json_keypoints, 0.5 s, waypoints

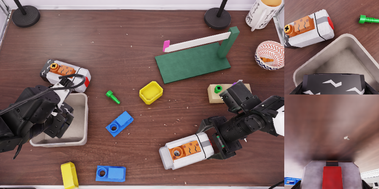R 158 -194 37, -19 50 -84, -93 -36 0, 75. L 240 238 119, 59 -9 -81, -50 -83 -27, 73. Camera 3 0 723, 43 0 -90, 0 -100 0
{"right": {"points": [180.7, -254.4, 138.2, 202.1, -176.9, 37.3, 113.7, -210.7, 36.9]}, "left": {"points": [170.2, 249.0, 216.0, 217.4, 199.6, 107.0, 263.5, 276.3, 131.8]}}

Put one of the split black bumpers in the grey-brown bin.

{"right": {"points": [181.2, -256.0, 137.7, 183.5, -184.8, 37.5, 133.4, -203.7, 37.2]}, "left": {"points": [177.5, 251.2, 191.8, 236.0, 222.8, 87.8, 260.9, 265.2, 102.9]}}
